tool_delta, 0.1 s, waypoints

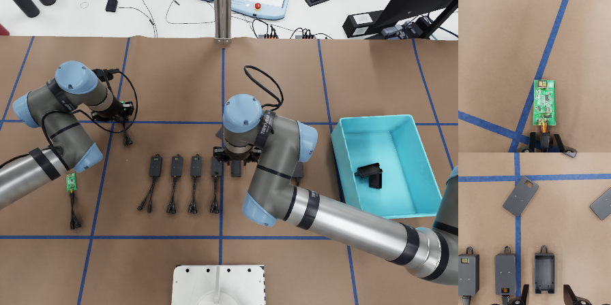R 32 726 234, 0 100 -2, 100 0 -1, 49. L -377 780 414, -5 98 17, 95 0 30, 27. Camera 796, 1 94 34, 100 -1 0

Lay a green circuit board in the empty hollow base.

R497502499500502500500 L501499499500499501501
